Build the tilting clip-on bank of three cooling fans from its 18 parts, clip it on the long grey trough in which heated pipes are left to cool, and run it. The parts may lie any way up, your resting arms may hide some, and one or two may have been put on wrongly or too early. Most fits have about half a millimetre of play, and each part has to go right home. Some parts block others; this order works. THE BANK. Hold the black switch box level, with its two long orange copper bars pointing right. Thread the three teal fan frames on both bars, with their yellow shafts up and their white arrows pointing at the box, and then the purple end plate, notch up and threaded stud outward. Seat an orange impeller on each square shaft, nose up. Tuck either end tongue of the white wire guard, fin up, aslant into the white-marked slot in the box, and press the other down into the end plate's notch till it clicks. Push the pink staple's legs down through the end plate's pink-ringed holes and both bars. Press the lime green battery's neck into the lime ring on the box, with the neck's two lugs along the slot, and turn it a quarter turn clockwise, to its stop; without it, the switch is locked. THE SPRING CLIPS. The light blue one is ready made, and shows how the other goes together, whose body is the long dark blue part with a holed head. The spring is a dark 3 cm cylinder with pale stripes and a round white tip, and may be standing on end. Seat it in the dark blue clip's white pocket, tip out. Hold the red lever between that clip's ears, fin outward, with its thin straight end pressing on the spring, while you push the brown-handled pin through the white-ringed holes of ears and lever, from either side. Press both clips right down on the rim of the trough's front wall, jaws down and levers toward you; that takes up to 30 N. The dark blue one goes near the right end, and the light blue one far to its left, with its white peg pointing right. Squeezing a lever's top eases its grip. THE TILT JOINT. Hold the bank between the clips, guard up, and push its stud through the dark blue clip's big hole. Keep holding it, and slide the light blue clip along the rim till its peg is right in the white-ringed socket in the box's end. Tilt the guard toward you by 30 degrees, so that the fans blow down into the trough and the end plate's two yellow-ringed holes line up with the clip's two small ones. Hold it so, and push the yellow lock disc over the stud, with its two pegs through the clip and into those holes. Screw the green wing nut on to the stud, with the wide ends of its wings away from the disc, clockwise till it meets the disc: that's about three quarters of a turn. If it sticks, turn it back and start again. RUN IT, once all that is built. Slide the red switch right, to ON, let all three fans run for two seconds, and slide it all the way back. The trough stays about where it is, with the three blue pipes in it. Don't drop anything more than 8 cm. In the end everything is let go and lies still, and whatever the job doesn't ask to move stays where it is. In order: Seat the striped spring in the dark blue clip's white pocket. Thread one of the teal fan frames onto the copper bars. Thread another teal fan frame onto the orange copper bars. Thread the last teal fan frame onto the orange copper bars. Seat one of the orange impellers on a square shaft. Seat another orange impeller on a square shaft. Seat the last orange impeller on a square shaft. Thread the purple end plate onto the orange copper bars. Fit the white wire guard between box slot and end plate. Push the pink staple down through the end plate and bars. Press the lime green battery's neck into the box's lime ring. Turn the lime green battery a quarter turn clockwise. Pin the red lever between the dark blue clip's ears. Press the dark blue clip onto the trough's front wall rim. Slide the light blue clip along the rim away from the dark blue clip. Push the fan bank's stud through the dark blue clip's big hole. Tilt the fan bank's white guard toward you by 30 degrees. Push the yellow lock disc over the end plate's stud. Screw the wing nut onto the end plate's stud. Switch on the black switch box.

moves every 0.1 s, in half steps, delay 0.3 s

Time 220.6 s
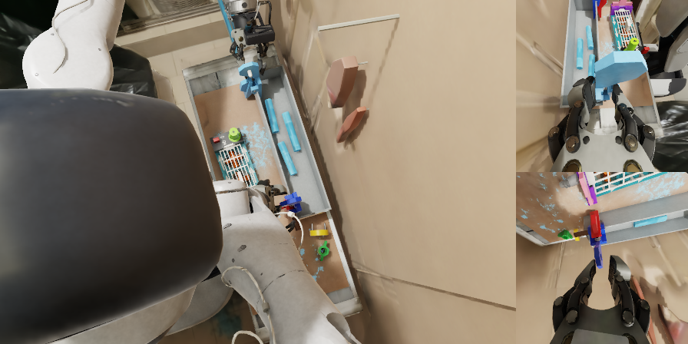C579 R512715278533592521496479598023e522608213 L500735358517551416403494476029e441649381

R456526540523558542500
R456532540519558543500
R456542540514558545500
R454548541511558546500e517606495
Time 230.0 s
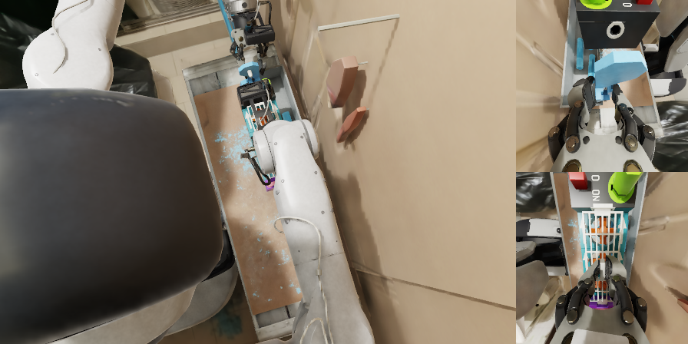C579 R509718315491592538596498529009e529650215 L500735358517551416403494476029e441649381

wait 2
R501500496
R503500491
R504500489
R504498489
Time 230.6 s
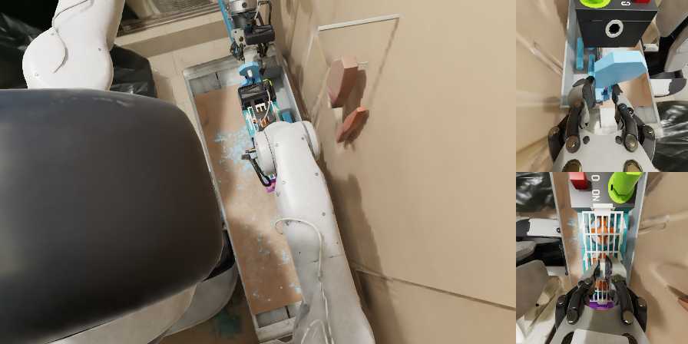C579 R509718315491592538596498529009e529650215 L500735358517551416403494476029e441649381

R503498492
R505500491
R506500489
R503500491
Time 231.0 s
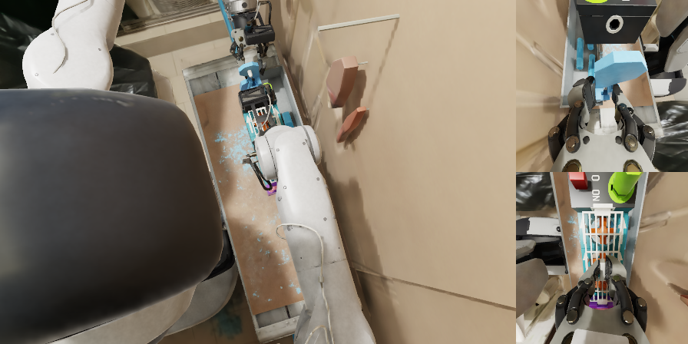C579 R509718313491592538596498529009e530650213 L500735358517551416403494476029e441649381

R501500496
hold
hold
hold
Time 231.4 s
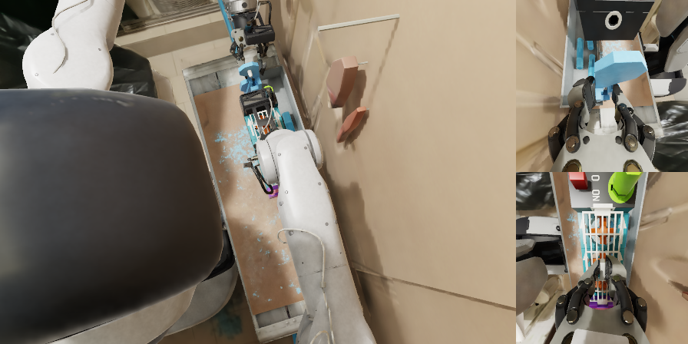C579 R510718311491592538596498529009e530650211 L500735358517551416403494476029e441649381

R503498491 L500498500
R506498483502502501491
R508500477 L504496482
R508502477 L509496467
R505502487 L512496453
R501500496 L516496442496504499490
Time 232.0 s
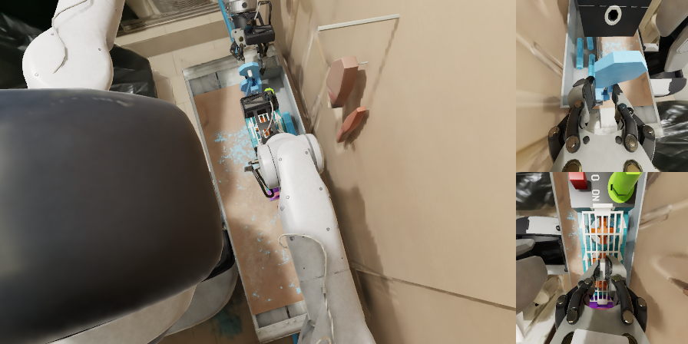C579 R511718309491592539596498528009e531650208 L500735358518552416403494476029e441648381

R498500499 L514496448
L509496463
L507496468499502497490
L504496476e510490501
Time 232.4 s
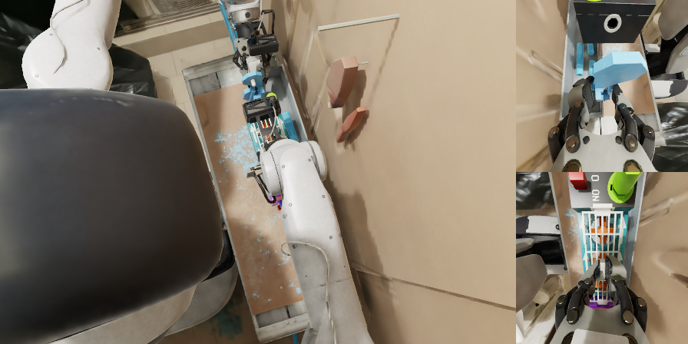C579 R511718307491592539596498528009e531650206 L502735351517553417403494476029e439647381

L504494482e511488500
L503496484
L504496482
L504494482
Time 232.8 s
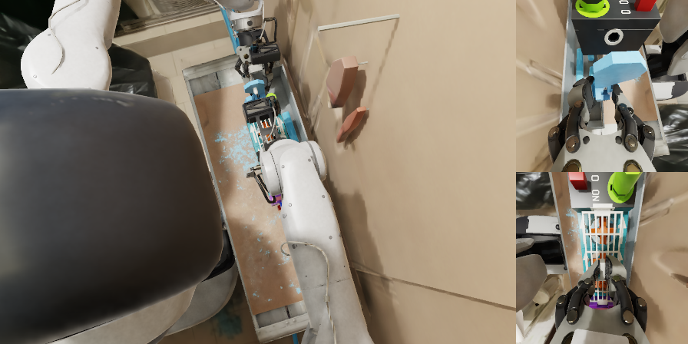C579 R511718307491592539596498528009e531650206 L503735347517553417403495477029e440646381

L503496484
L503496484
L503494484
L503494486
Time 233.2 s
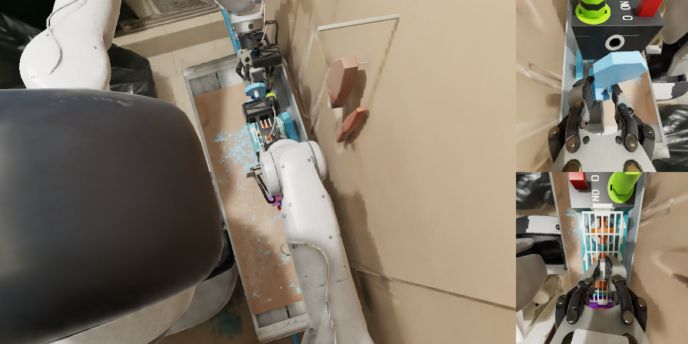C579 R511718307491592539596498528009e531650206 L504735345517553417403495477029e440646381

L501496492e509492499
L500496494e509492499
L499496496
L501494496
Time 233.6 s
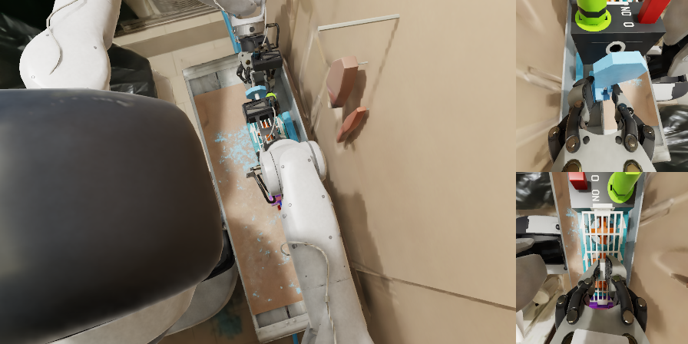C579 R511718307491592539596498528009e531650206 L505735343517553417403495477029e440645381

L501494496
L499496496
hold
hold
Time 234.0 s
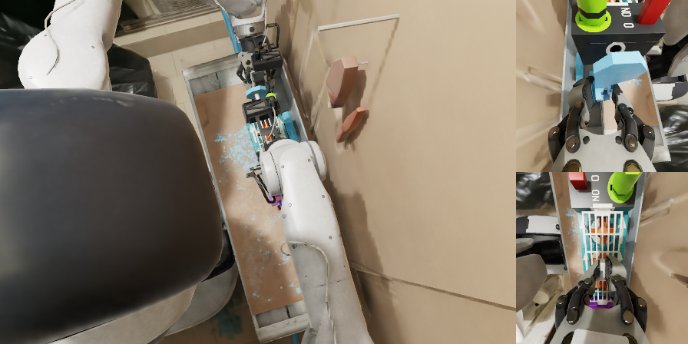C579 R511718307491592539596498528009e531650206 L505735343517553417403495477029e441645381

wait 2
R500498500502498501491 L501500498
L501500496501502498490
L502500494
L502500494503502499490
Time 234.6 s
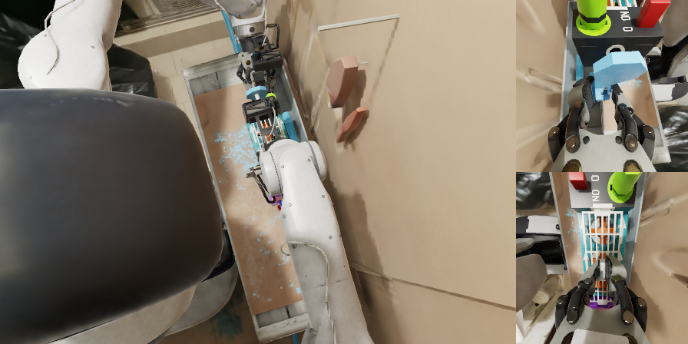C579 R511718307491592539596498529009e531650206 L505734343517552416403495477029e441645381

L503500492
L503500491
L504500489
L504500489e509490499
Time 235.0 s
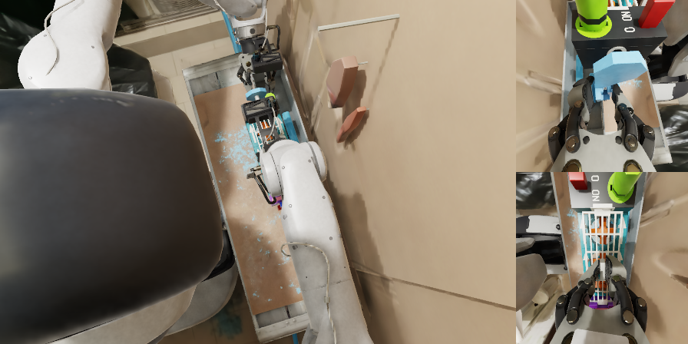C579 R511718307490591539596498529009e531650206 L505734341516553417402496479029e441644381

L503500492e511488500
L502500494
L503500492
R500502500 L503500491
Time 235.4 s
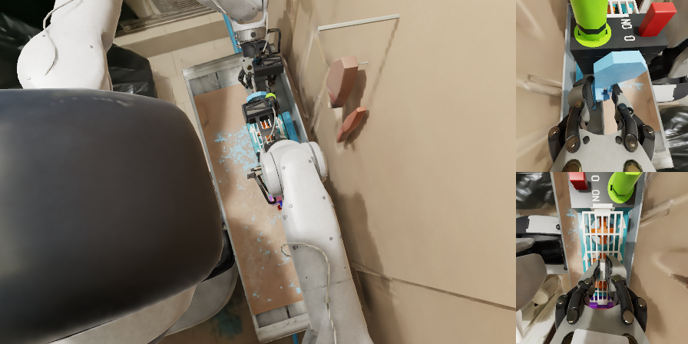C579 R511718307490591539596498529009e531650206 L505734339516553417402496478029e442644381

L505500493
L502502494
L501504496
L501504496
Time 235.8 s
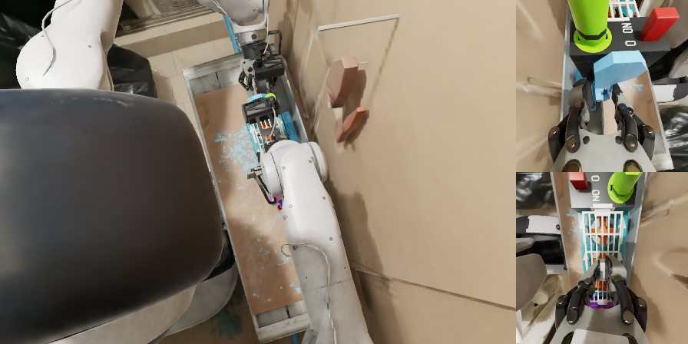C579 R511718307490591539596498529009e531650206 L506734338516553417402496478029e443643381

Le509494499
Le509494499
hold
hold
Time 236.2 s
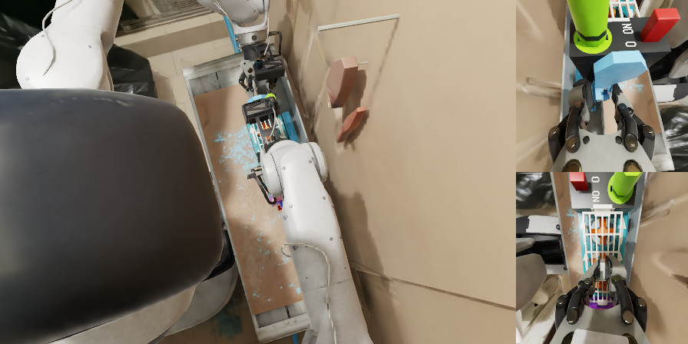C579 R511718307490591539596498529009e531650206 L506735338517553417403496478029e443643381

hold
L501500496
L501498496
L502498494
L502498494
L501500496
L501502496
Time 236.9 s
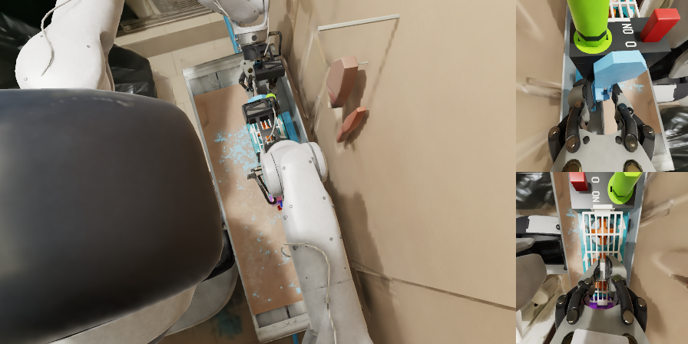C579 R511718307490591540596498529009e531650206 L506735338516553417402496478029e444642381

L501502496
Le509494499
Le509494499
hold
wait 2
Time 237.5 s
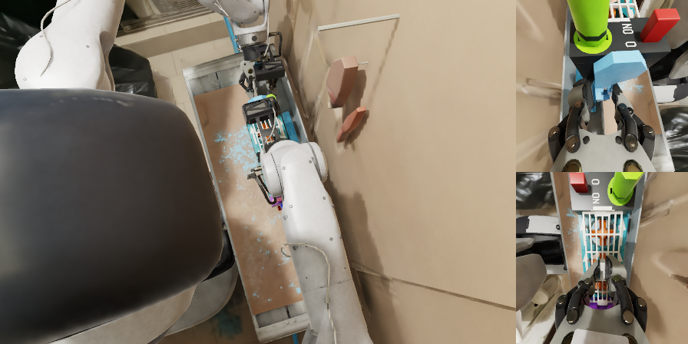C579 R511718307490591540596498529009e531650206 L506735337517553417403496478029e444642381

L501502498500500500522
L501502498500500500522
L501500498500500500517
hold
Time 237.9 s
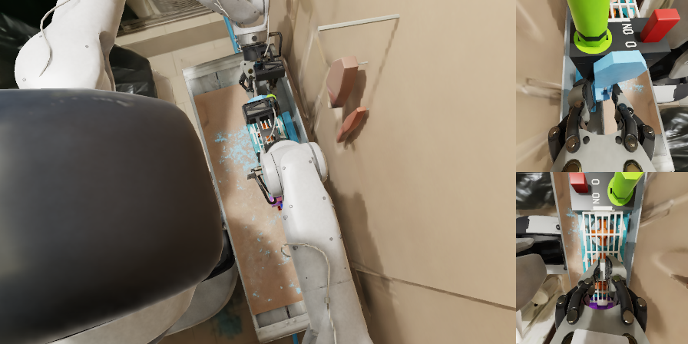C579 R511718307490591540596498529009e531650206 L506735337516553417403496478032e445642381

hold
hold
hold
hold
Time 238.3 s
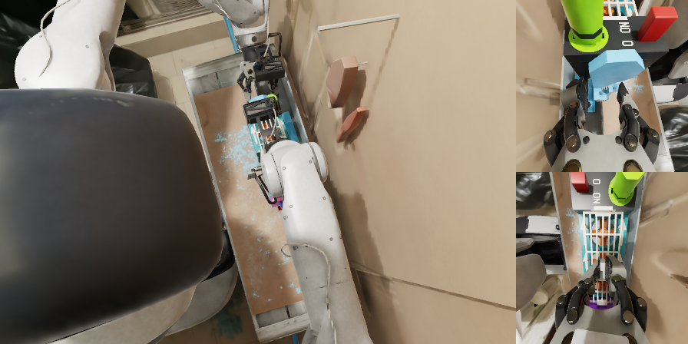C579 R512718307490591540596497529009e531650206 L506735337516553417403496478049e444641381

hold
L498484525
L494468549
L497452544
L496446522
L501438503503498499500
L504436501
L504436499503496497500
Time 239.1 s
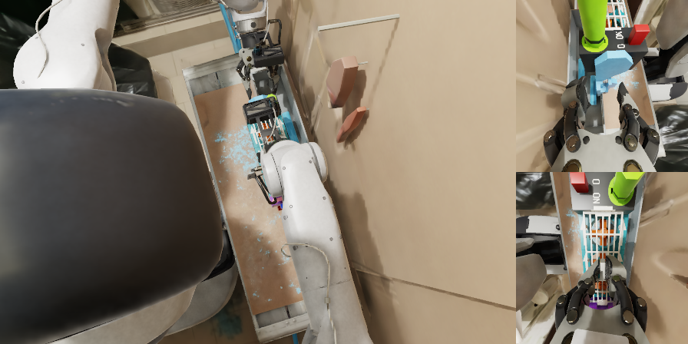C579 R511718307490591540596498529009e531650206 L505726342516552416402495479049e440638382

L507438498506494496500
L508438494506494496487
L507440492504494495487
L508460490506492496491
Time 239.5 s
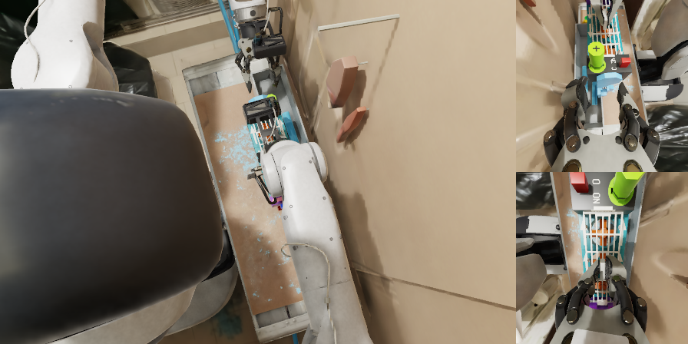C579 R511718307490591540596498529009e531650206 L506713341518554418403497476049e431634383

L513478488508492494500
L505492491503496497500
hold
L498504506
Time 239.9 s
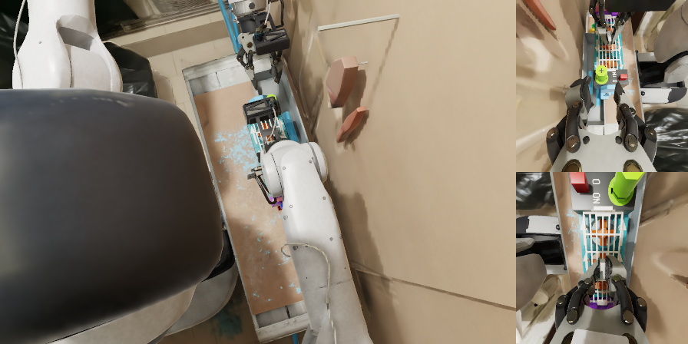C579 R511718307490591540596498529009e531650206 L508704338524557421404501471037e425629382

L498504506
L498504506
L499504504
L499504504
hold
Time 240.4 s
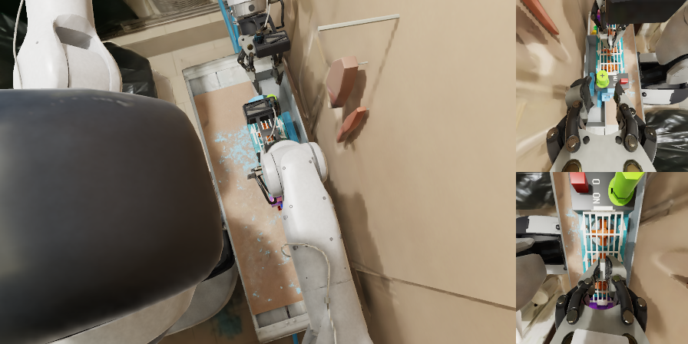C579 R511718307490591540596498529009e531650206 L508703337525556421404502471037e424630382

hold
hold
hold
L503508491
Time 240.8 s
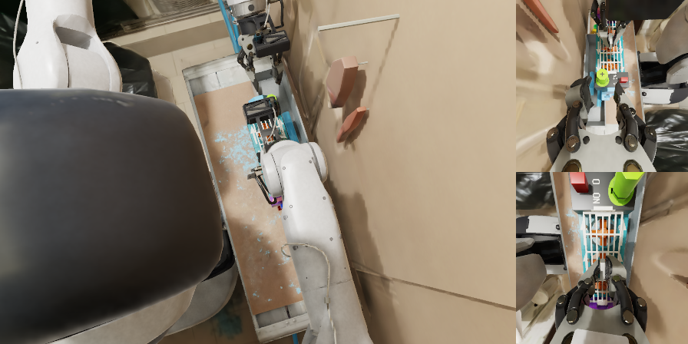C579 R511718307490591540596498529009e531650206 L508704338525557421404502471037e424630382

L505516479
L502512482
L500510483
L504510482
L500512481
L500508487502502501500e520478498
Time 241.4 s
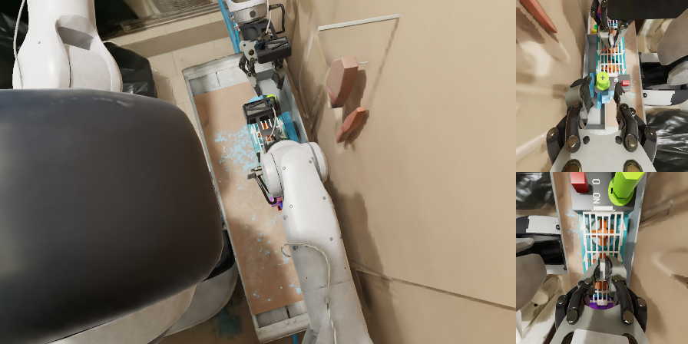C579 R511718307490591540596498529009e531650206 L510706335526556421405502470037e427629382

L500506489e522476497
L501504490
L501504490
L502504488
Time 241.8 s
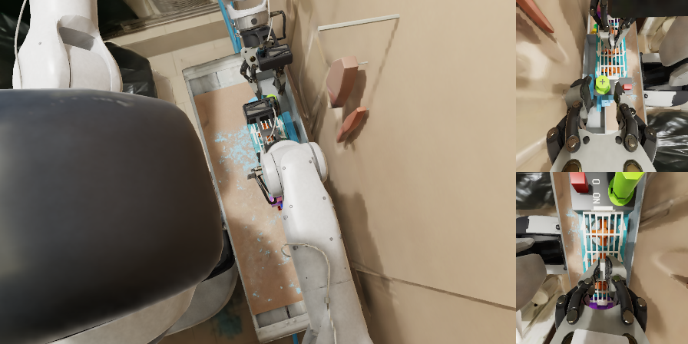C579 R511718307490591540596498529009e531650206 L510708333525557422404502471037e430627382

L500506487
L500506487e523480495
L501502492e523476495
L497500497502502501463
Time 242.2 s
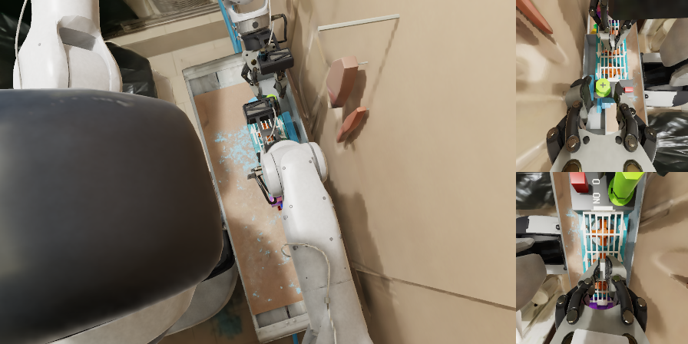C579 R511718307490591540596498529009e531650206 L510709331525557422404502471037e432624382

L499498497501502498463
L501498498501502498477
L501498498500500500477
L501498498500500500477
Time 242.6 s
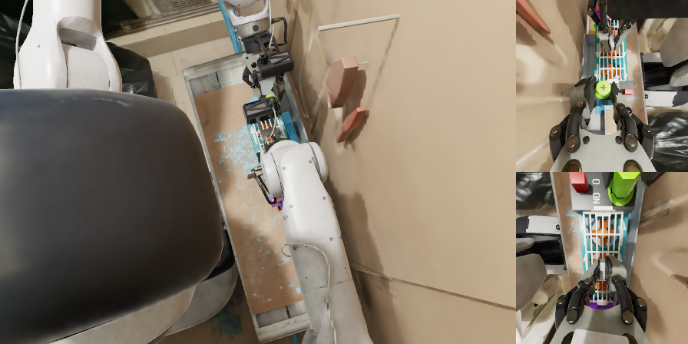C579 R511718307490591540596498529009e531650206 L510710330525557422404502471023e435622381

hold
hold
hold
hold
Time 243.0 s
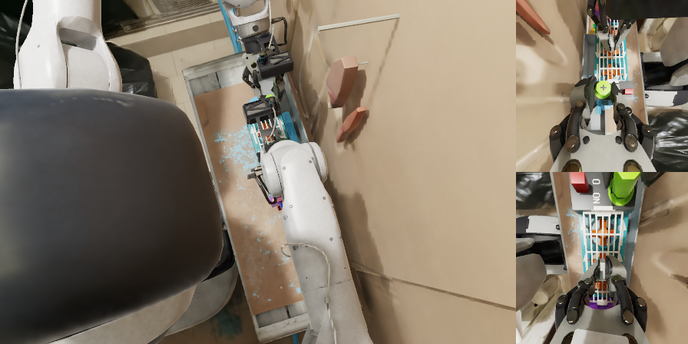C579 R511718307490591540596498529009e531650206 L510710330525558422404502471023e435622381

R500500500502500501515
R500500500502500501515
R500500500500500500512
hold
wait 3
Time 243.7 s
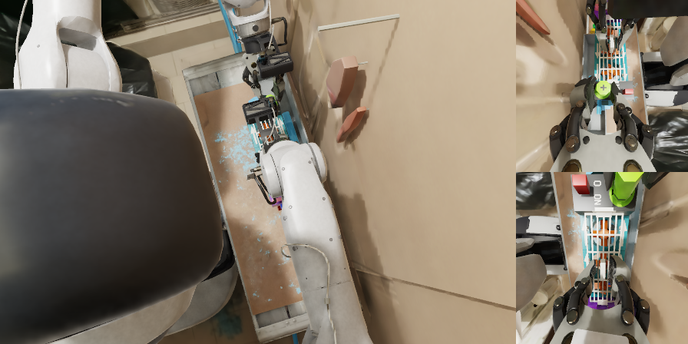C579 R511718307490591540596498529022e532650205 L510710330525558422404502471023e435622381

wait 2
R501466496
R503432492
R516422459
R528434421 Le517484495
R536436411504504499500e504486398 L494498498502500488490e485496499
R537426420506504500500e497486399 L491496497508500477490
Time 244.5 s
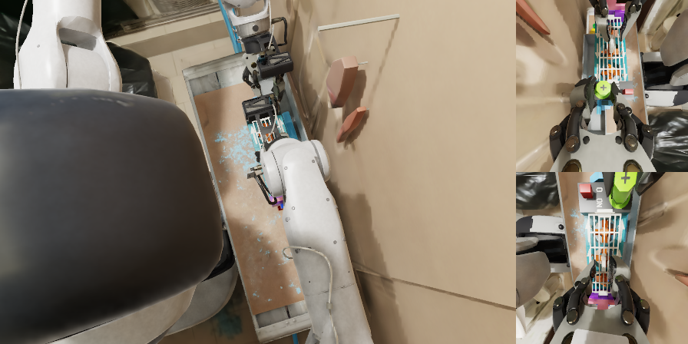C579 R511710305489591540596498529022e532647202 L510710330525558422404502471023e434622381

R549456422520510503538 L489496496508498471490
R567488418533514503538 L489494496507500468490
R570536410533516508525 L489494494506500470490
R566560415531516509507 L487496495508500471490
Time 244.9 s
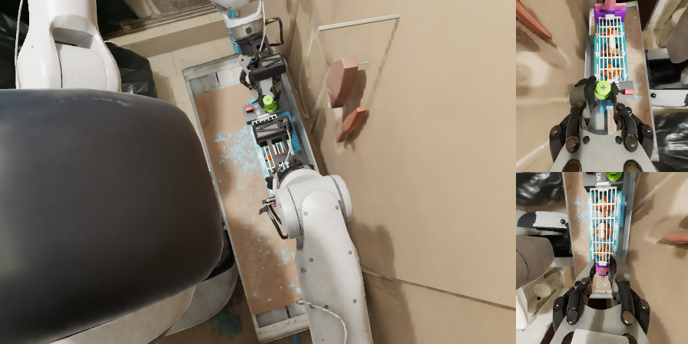C579 R517697289490589544596497528029e532644183 L509709330531557424405514472023e429622381

R553582421524514511500e428560396 L482498498509500474490
R547592427522514510500e432554421 L480500497509500475490
R540602440520512509500 L482500498507500473490
R536610445516510508500 L482500498507500473490
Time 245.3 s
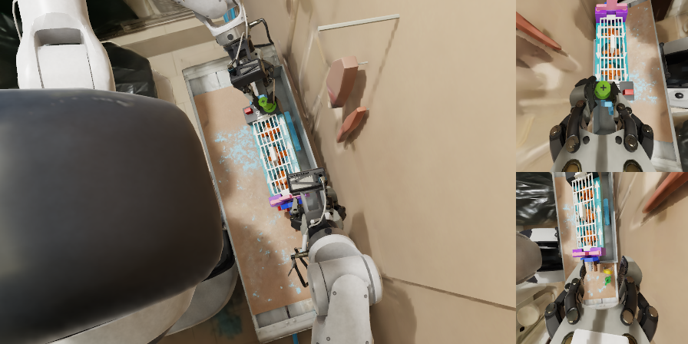C579 R531703274492576565598494519060e522652157 L507708329544553427411536473023e421622381

R524616455512508508500 L487500500505500485490
R518618462510506508500 L494500500
R509604475506504506500
R503594484502502505500e488548515
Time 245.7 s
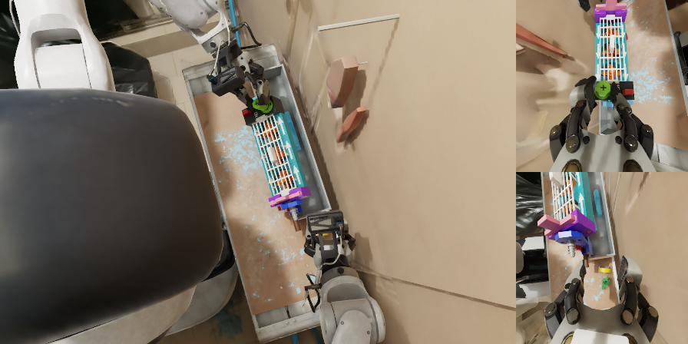C579 R540721264494564576599495512060e512661147 L504709328553548430419554475023e422616379

R499570496e490542516
R499554497
R498544499
R498544499502500501500
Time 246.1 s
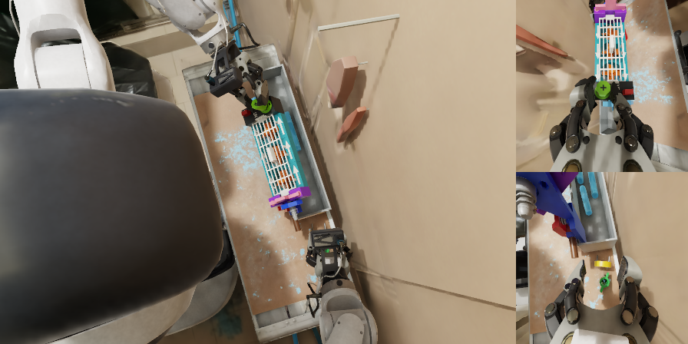C579 R542743258494561579599498510060e509669148 L504709328554548431420554476023e422615379

R496528501
R496512501
hold
hold
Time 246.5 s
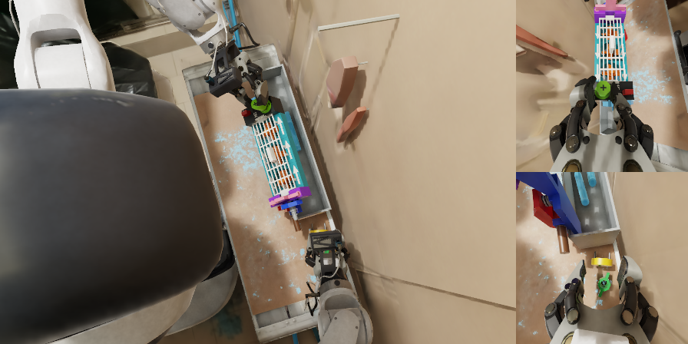C579 R543750258494560580599497510060e509672150 L504708328554548430420555476023e422615379

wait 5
R499514502 L501500503499500502490
R501526503499502502500 L501500503499500504490
R501530503 L504500501499500504490
R501520503
R501516503 L502500501499500504490
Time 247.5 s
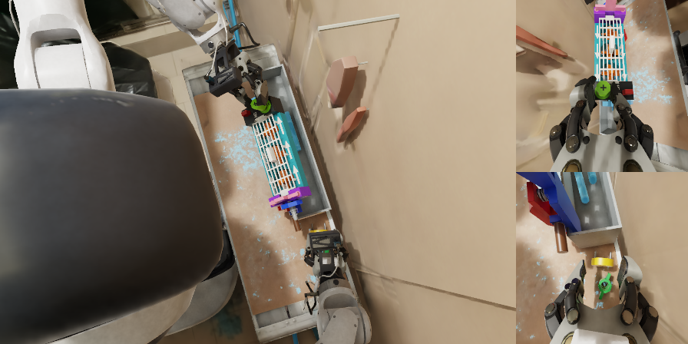C579 R543753259494560580600498509060e509674152 L504708328553548430419554476023e422615379

R499514502
R500514500 L502500501499500504490
R500512500
R500510500 L502500501499500504490
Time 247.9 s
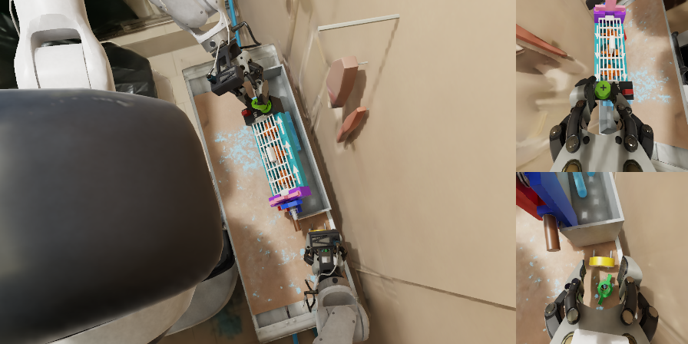C579 R543756259494560580600499509060e510675153 L504708328552549430418552476023e422615379

R500510500
R500512500
R500508500500500500460
R500502500500500500460
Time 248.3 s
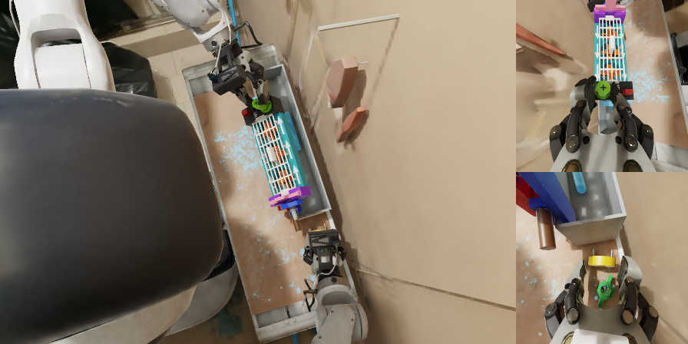C579 R543758259494560580600499509060e510676154 L504708328551549430417551476023e422616379

R500500500500500500460
R500500500500500500460
R500500500500500500460
hold
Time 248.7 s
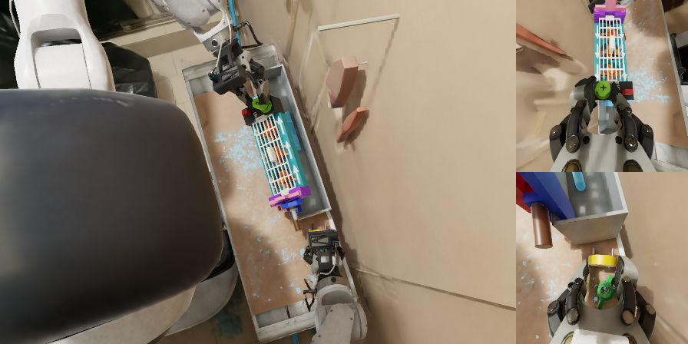C579 R543759259494560580600499509048e510677155 L504708328551549430417550476023e422616379

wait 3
R500480500 L502500501499500504490
R500460500 L504500501497500508490
R498436499502496501490
R497424497504490499490
R499424497504490499490
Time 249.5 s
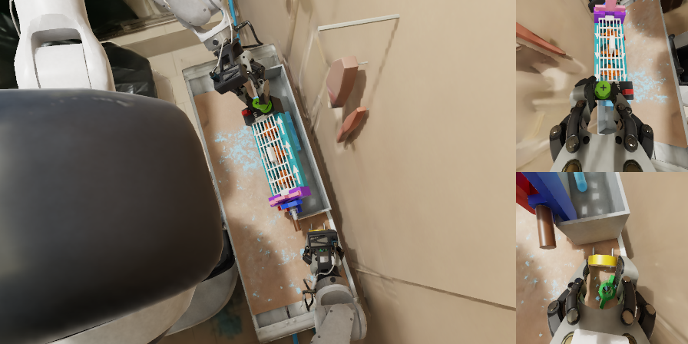C579 R542757259493560579600500509048e510675153 L505708328549550429416548475023e422616379

R492426493503490499490
R482426491504488499490
R480430491504488499490
R476434489504488501490
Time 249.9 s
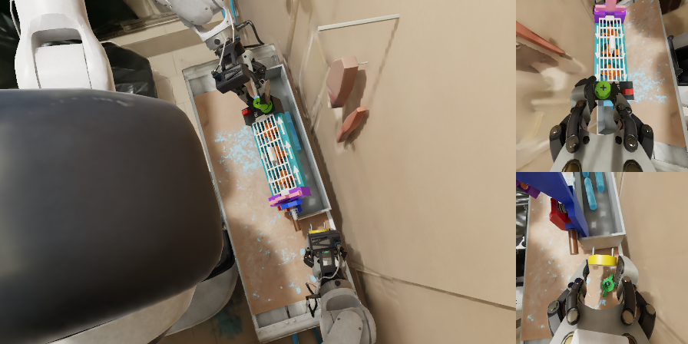C579 R539743258486559580599500517048e509670149 L505708328549550429416547475023e422616379

R471436492504488501490
R473446493504490499490
R487466495503494499490
R484480503503496499490
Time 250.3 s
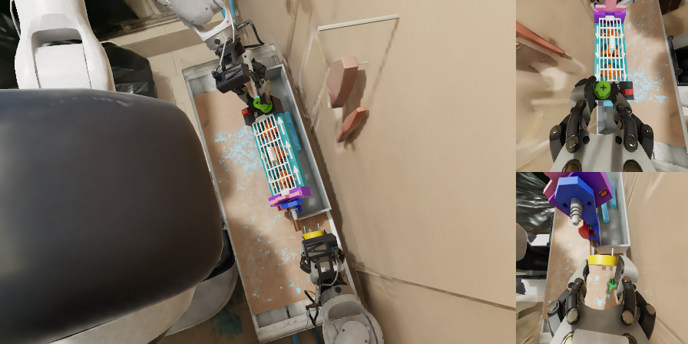C579 R533730256478556580597502526048e508665145 L505708328549550429415547475023e422616379

R477484511503494499490
R474486512502494501490
R481488510502494501490
R489490507
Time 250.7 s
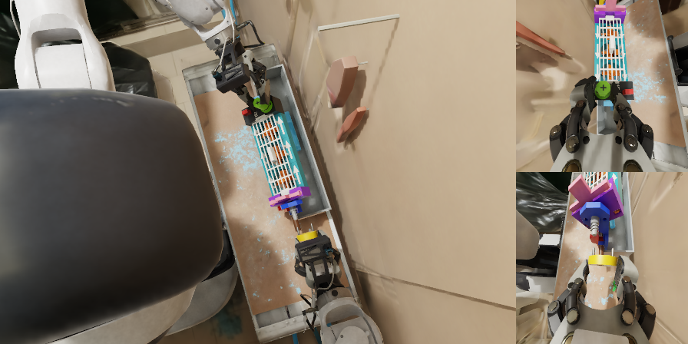C579 R529725257474555580595501530048e507663143 L505708328549550429415547475023e422616379

R494494511
R495496513
R495496513
R496496511
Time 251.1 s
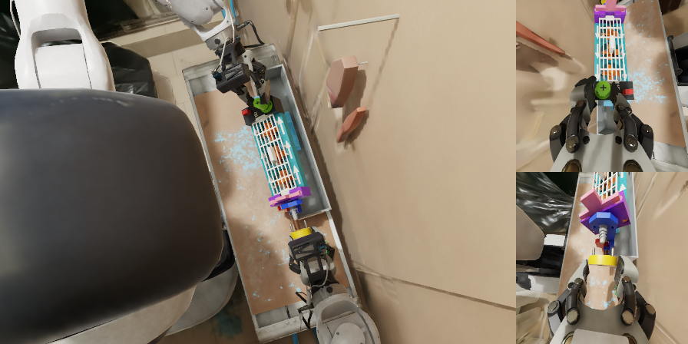C579 R526724258472554579595501532048e508663143 L505708328549550429415547475023e422616379

R496496511
R496496511
R496498511
R497498508
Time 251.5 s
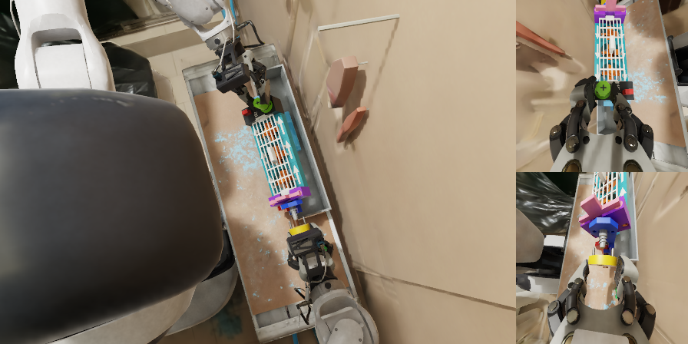C579 R526724260472554579595501532048e508664144 L505708328549550429415547475023e422616379

R499496504
hold
hold
R499496502499500497490
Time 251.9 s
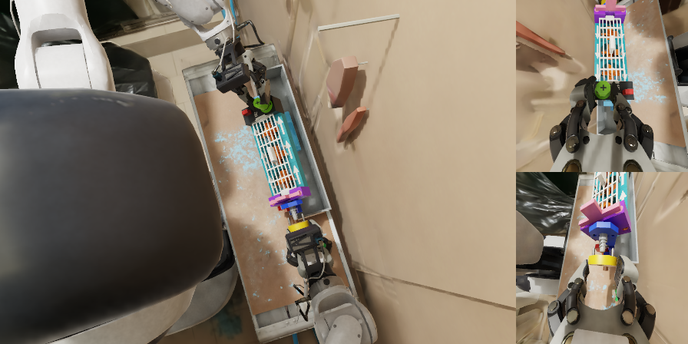C579 R525724262472554579595501533048e509664145 L505708328549550429415547475023e422616379

R499494504495500496490
R499494504495500496490
R499494504496500494490
R497494503496500494490
R499494504496500494490
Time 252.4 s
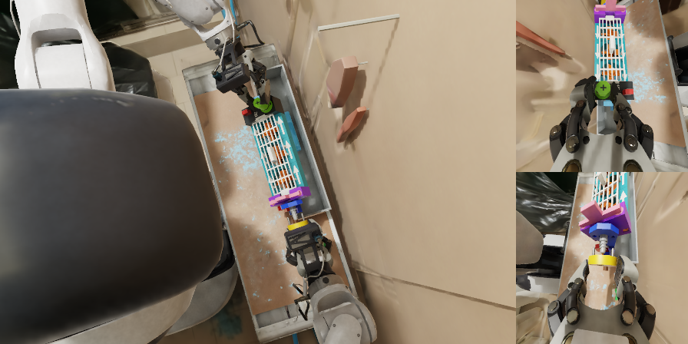C579 R525723262473556578595500532048e509664145 L505708328549550429415547475023e422616379

R499496508
R495498513
R493498513
R496500511
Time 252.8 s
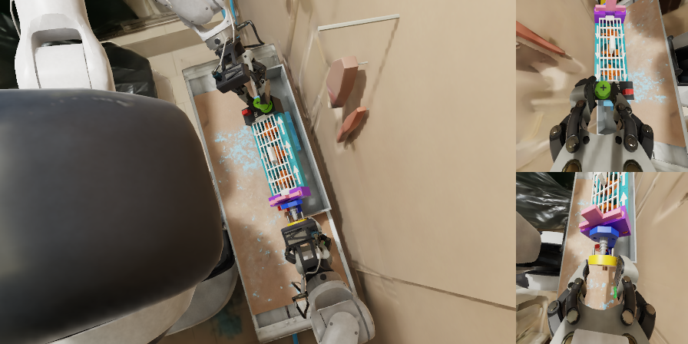C579 R525722263476559577595497532048e510663145 L505708328549550429415547475023e422616379

R498500512
R497500509
R499500508
R499500510
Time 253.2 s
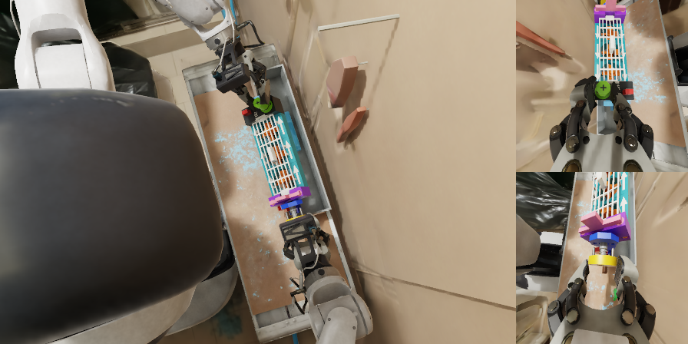C579 R524722266475559577595497533048e511664147 L505708328549550429415547475023e422616379

R497500509
R498500506
hold
hold
